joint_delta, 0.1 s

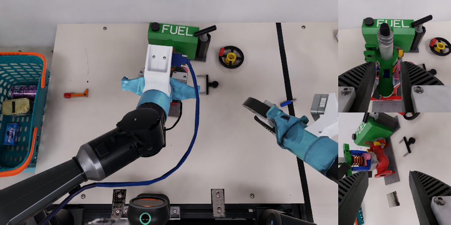R joints -17 51 -35 51 51 -5, 260 -205 197, 67 44 -60, -26 -62 -74, 54. L joints -56 97 -73 54 44 -79, 368 -5 190, 78 -14 -62, -15 -99 3, 33. Camera 106 -15 709, 28 1 -96, 0 -100 -1

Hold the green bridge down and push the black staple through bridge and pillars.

R603515468369423553499 L474455505465540535498
